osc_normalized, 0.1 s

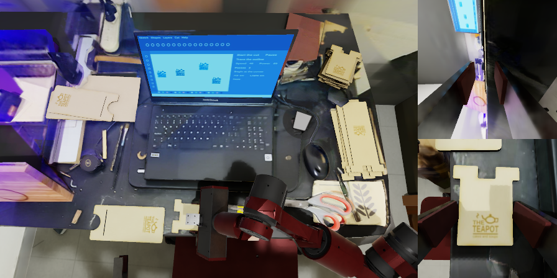R 249 136 15, 0 47 -88, 100 1 0, 71. L 117 337 -3, 99 13 -1, -1 0 -100, 26. Camera 285 59 717, 26 7 -96, 6 -100 -6

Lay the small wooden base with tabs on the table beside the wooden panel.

[0.000, 0.005, 0.001, 0.000, 0.000, 0.000, -0.30, 0.000, 0.000, 0.000, 0.000, 0.000, 0.000, 0.44]
